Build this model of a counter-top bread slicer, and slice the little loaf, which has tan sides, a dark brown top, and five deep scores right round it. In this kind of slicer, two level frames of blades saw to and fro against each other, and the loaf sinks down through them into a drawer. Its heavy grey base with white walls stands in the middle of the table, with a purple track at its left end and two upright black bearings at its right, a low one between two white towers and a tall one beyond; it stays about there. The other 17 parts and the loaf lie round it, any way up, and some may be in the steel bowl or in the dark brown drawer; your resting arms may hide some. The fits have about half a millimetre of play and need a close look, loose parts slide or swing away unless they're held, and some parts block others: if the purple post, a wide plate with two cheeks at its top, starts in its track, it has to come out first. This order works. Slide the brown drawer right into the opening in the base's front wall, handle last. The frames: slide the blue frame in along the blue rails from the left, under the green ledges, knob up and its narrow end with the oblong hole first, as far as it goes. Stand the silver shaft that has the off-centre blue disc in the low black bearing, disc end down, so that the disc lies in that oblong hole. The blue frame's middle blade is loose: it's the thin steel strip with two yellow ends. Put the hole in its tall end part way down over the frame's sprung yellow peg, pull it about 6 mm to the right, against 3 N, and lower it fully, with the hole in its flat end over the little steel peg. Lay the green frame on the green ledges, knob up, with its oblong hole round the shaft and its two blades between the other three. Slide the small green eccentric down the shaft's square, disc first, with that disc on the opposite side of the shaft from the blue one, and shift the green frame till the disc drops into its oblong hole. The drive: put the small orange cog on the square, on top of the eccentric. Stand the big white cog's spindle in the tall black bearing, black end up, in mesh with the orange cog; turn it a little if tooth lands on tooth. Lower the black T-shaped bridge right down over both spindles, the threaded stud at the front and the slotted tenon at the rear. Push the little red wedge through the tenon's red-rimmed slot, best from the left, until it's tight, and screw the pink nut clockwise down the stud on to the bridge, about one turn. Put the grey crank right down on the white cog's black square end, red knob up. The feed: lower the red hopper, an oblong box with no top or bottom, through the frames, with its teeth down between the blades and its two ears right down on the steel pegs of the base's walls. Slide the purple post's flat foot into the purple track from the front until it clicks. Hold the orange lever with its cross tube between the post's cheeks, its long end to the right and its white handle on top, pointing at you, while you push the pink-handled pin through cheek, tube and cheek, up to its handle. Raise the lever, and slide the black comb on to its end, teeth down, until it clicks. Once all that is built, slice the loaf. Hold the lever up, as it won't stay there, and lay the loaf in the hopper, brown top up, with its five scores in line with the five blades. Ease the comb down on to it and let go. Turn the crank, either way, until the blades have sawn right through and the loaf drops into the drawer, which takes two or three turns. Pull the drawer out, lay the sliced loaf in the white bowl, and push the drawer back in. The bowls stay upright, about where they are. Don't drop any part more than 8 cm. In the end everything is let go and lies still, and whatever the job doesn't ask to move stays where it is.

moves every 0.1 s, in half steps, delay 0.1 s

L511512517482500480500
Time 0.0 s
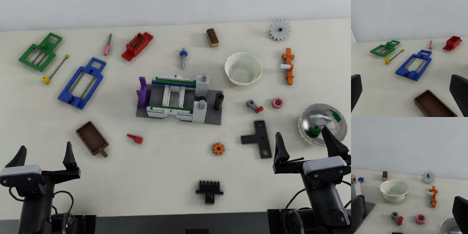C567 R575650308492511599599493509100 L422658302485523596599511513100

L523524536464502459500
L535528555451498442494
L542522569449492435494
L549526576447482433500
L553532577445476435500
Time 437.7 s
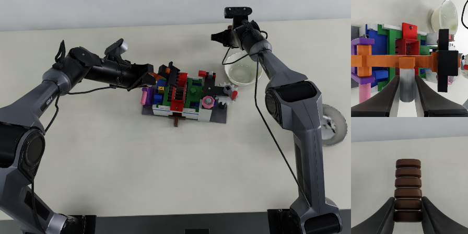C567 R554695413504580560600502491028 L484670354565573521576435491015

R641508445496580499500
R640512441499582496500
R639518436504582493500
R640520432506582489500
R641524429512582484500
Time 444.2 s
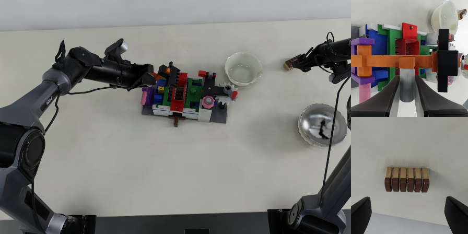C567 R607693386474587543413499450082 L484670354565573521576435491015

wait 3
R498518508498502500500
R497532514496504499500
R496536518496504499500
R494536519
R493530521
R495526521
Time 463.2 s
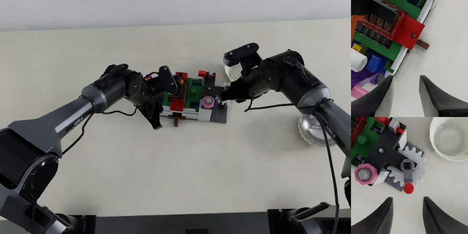C567 R544663342487594531592500538033 L488680338521596519530512405028

L507522487535576547500
L507522487533576546500
L508526490533576546500
L508528490533576546500
L510530490532578548500
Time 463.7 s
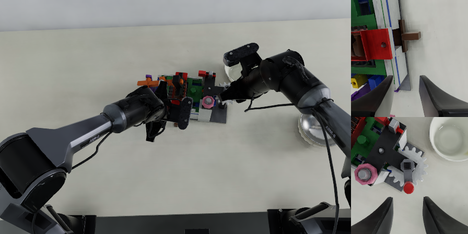C567 R544663342487594531592500538033 L492684335506594534470534411028

L512528490530578548500
L514528491530578548500
L514528493529578547500
L516528493529578547500
L516528493527580547500
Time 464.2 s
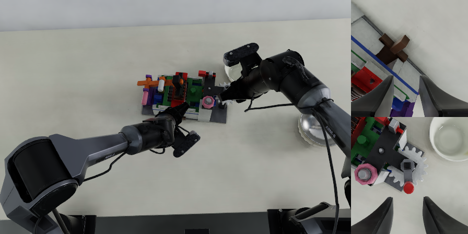C567 R544663342487594531592500538033 L496689332501586551420531449028

L518528494526580549500
L518530494526580549500
L518530494526580549500
L509520496519554535500
L502510498510528519500
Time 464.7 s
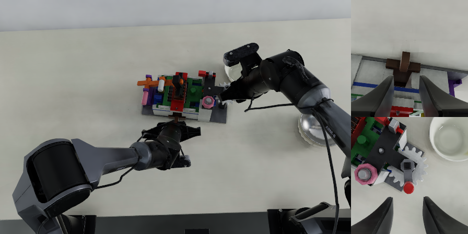C567 R544663342487594531592500538033 L501695330508578562400507504028

L498502502504510509500
L494502501501504504500
L494502501
L494502501
L494502501
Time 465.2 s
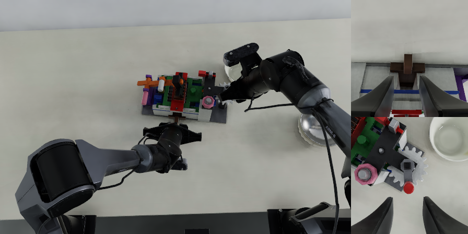C567 R544663342487594531592500538033 L502696329509577563401502512028

L496502501
hold
hold
hold
R496518507 L501516515502498500500
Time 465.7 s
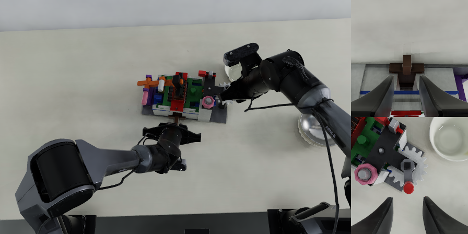C567 R544663342487594531592500538033 L502696329509577563401501513028

R495534513 L503530523
R495534513 L505528522
R498538510 L509522526
R499536506 L512516527
R499534506 L512516527
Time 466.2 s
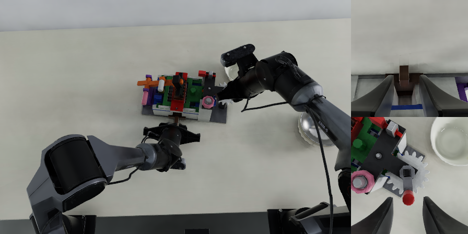C567 R543668345487594532592500538033 L501702332508577563401499514028

R499530504 L511514523
R500522500 L509508516
R500522500 L509506516
R500522500 L509506516
R500522500 L508506518
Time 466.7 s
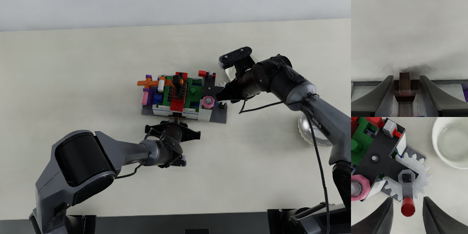C567 R543672347487594532592500538033 L502705335508577563401499514028

R501516496 L507502514
R501510494 L508498510
R501508494 L507498508
R501508494 L507498506
R501508494500500498468 L507498506500498498472
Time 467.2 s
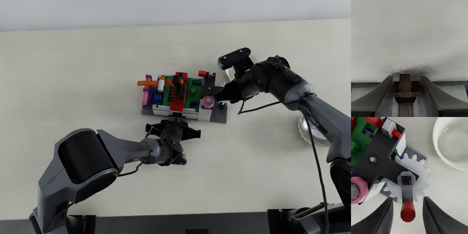C567 R543673347487594532592500538033 L502706336508577563401499514028

R501506494500500498468 L505498505500498498472
R501504496500500500482 L503498505500498498487
R501502496500500500487 L502498502502498498490
R500502498500500500487 L502498502502498500490
R500502498498500500487 L502498502502500500490
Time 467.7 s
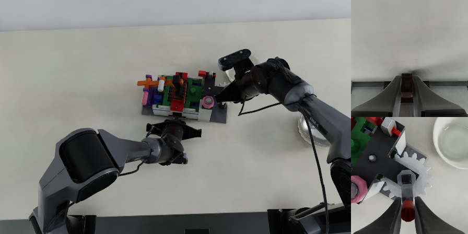C567 R543674347487594532592500538014 L503706336508577564401500513012

L501498504
L501498504
L501498506
L502498509
L502498509
L503498507
L503498507
L503498507
L501498506
L501498506
L501498506
L501498506
L501498506
L501498506
L501498506
L501498506
L501498506
L501498506
L501498506
R485500495 L501498504
R471500492 L502498502
R460500495
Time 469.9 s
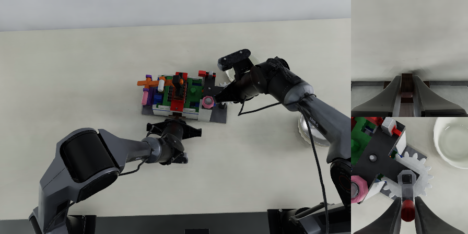C567 R542674346487594532592500538014 L503706337508577564401500513012

R459500499
R461500510
R461500518
R465500527
R470500534
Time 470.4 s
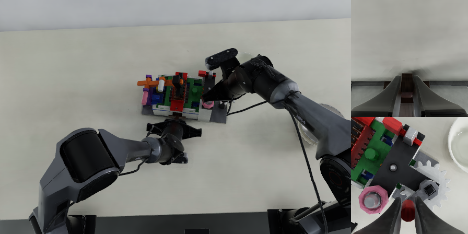C567 R534674348487594531592500538014 L503706337508577564401500513012

R479500540
R486500544
R499502543
R507502541
R516502538
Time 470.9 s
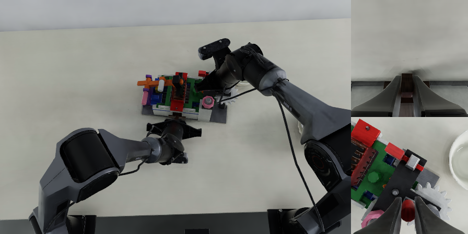C567 R531673355488594531592499538014 L503706337508577564401500513012

R524502538
R533502534
R541504529
R549504521
R554504514
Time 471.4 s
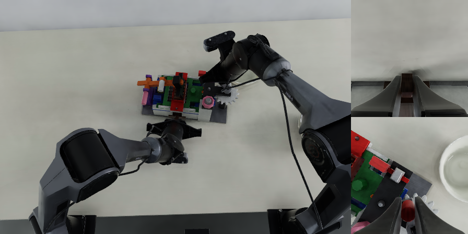C567 R535673361486594531592501538014 L503706337508577564401500513012

R555504500
R550504486502500498490
R542504476
R537504469
R531506460
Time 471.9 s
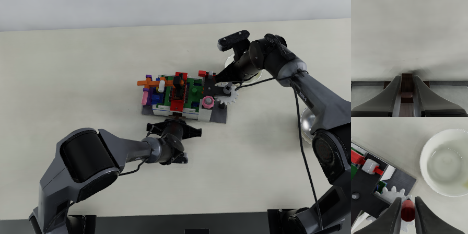C567 R544673360487594532593500538014 L503706337508577564401500513012

R522506454
R511504451
R502504453
R491504457
R484502460
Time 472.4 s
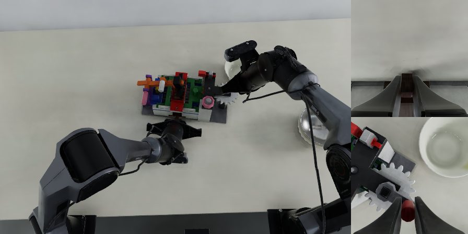C567 R547674352487594532593500538014 L503706337508577564401500513012

R477502464
R473502472
R474502478
R483502484
R484502488
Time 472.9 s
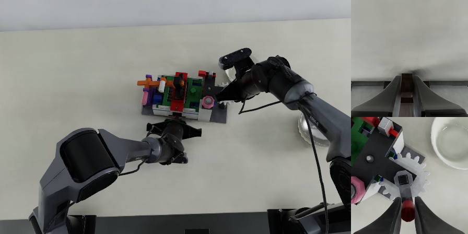C567 R543674347487594532593500538014 L503706337508577564401500513012

R485502493
R481502494
R477502493
R479502493
R489500495
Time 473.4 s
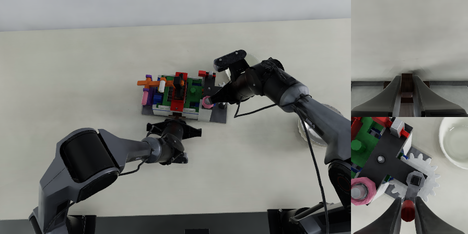C567 R540674346487594532593500538014 L503706337508577564401500513012

R493502496
R495502497
R495502497
R497502497
R497500497
R497500497
R497502497
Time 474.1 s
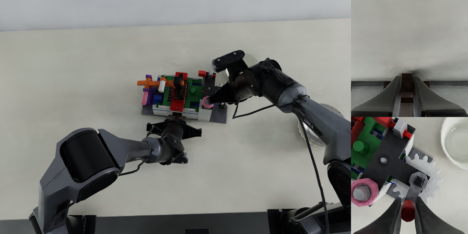C567 R539674346487594533593499538014 L503706337508577564401500513012

hold
hold
hold
hold
R485500503
R472500506
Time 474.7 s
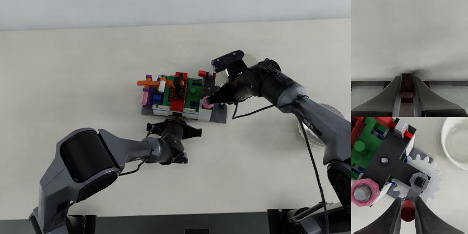C567 R538674346487594533592499538014 L503706337508577564401500513012

R466500515
R466498525
R472498533
R477498538
R486500544
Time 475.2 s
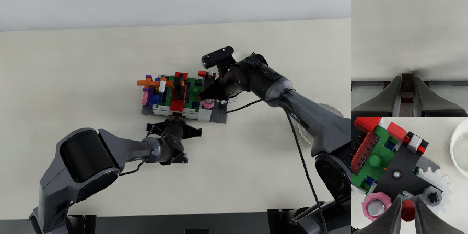C567 R532674349488594532592499539014 L503706337508577564401500513012

R494500548
R506500548
R516500547
R525500544
R534500542
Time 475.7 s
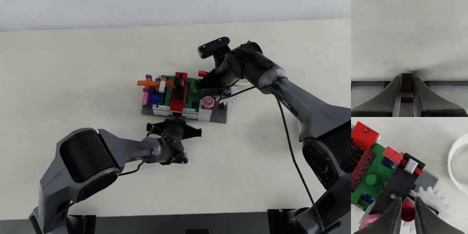C567 R531674357488594532592499539014 L503706337508577564401500513012

R543500536
R550502532
R559502521
R568502517
R576504507501504494490
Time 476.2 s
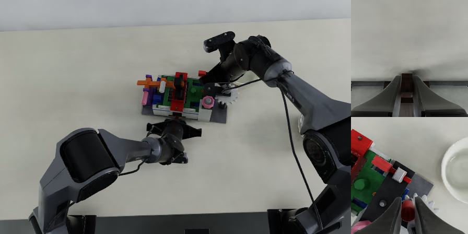C567 R535673361484593532592502540014 L503706337508577564401500513012

R572504489501502494490
R555504473
R545504463
R534504456
R523504452
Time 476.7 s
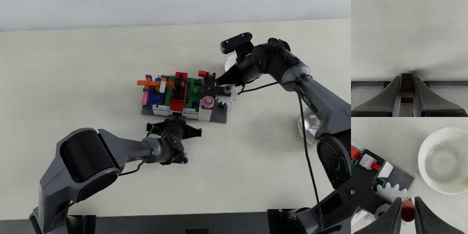C567 R545673359487593534592499538014 L503706337508577564401500513012

R510504453
R500504455
R488502461
R481502465
R477502474
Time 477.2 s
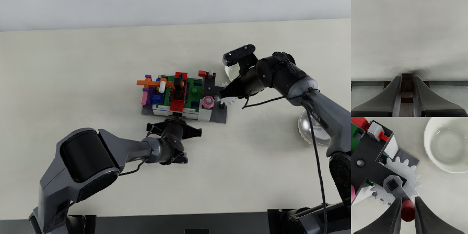C567 R545674349487594532592499539014 L503706337508577564401500513012

R477502483500502500490
R480502487
R489502494
R495502497
R494502499
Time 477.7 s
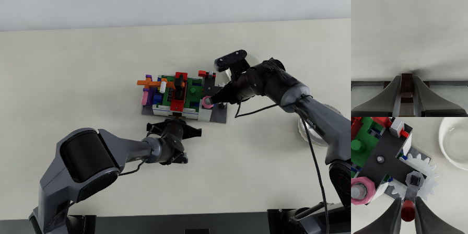C567 R540674346486594533592500539014 L503706337508577564401500513012

R490502500
R487500501
R487500501
R491500502
hold
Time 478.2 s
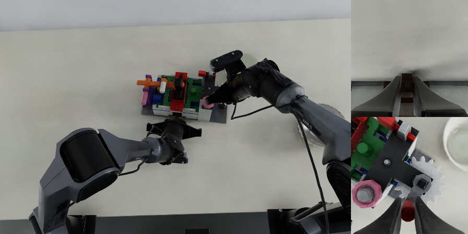C567 R538674346487593533592499538014 L503706337508577564401500513012

hold
hold
hold
hold
hold
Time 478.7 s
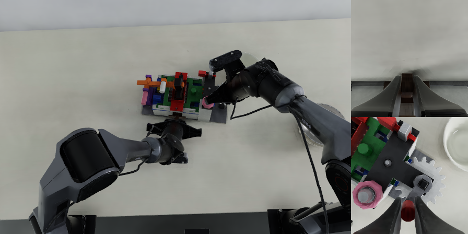C567 R537674346487593533592499538014 L503706337508577564401500513012

hold
R488500508
R475500513
R469500522
R469500528
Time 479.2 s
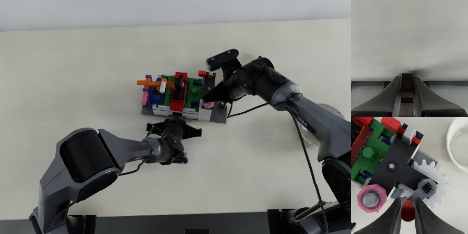C567 R535674347488594533592499538014 L503706337508577564401500513012

R480500536
R487500540
R497500542
R505500544
R515500542
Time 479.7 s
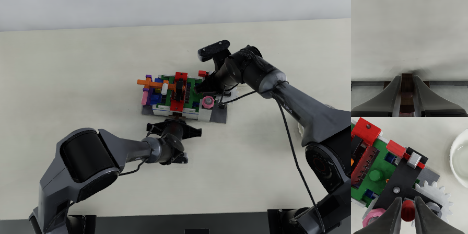C567 R531674354488594532592498538014 L503706337508577564401500513012

R522500542
R533500538
R542500534
R548500525
R553502518
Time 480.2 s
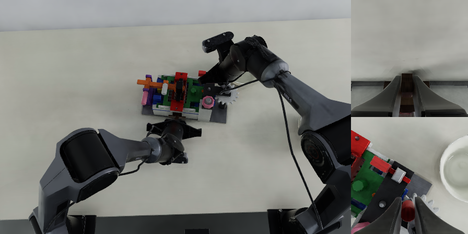C567 R534674360487594532592500538014 L503706337508577564401500513012

R558502507
R559502494
R553504481
R547504471
R539504462
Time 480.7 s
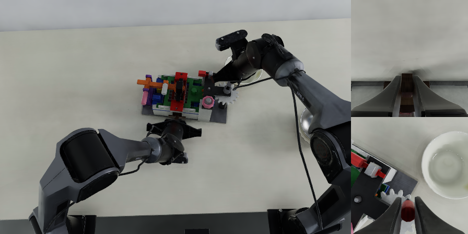C567 R543674361487593533593500538014 L503706337508577564401500513012

R532504456
R519504453
R508504453
R497502456
R489502459
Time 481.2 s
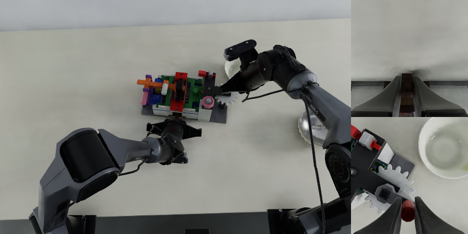C567 R547674353487594532593500538014 L503706337508577564401500513012

R479502465
R472502469
R468502479
R466502486
R483502494
